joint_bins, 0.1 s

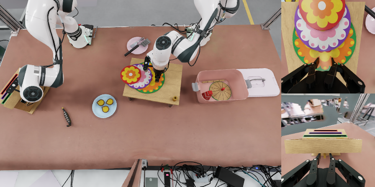R joints 48 35 -56 -106 -15 111 114, 555 -690 224, -28 -68 -68, -92 38 0, 36. L joints -31 16 -12 -115 6 130 54, 440 129 180, -1 1 -100, -98 18 1, 51. Camera 869 35 1046, -34 -2 -94, 0 100 -2

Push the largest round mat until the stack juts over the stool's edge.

128 128 128 128 128 128 128 104 128 128 128 129 128 127 128 143
